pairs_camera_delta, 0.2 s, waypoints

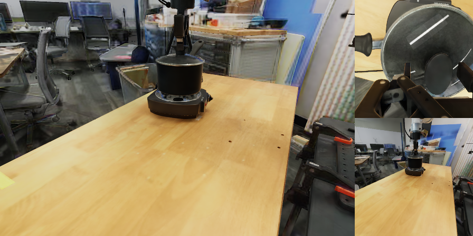R 15 -240 698, -1 89 46, -18 45 -87, 66. Camera 331, 1 -89 -45

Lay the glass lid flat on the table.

position x=-7 y=+1 z=-5 rotation rx=-0.4 ry=-1.6 rz=-0.2 grip=-1
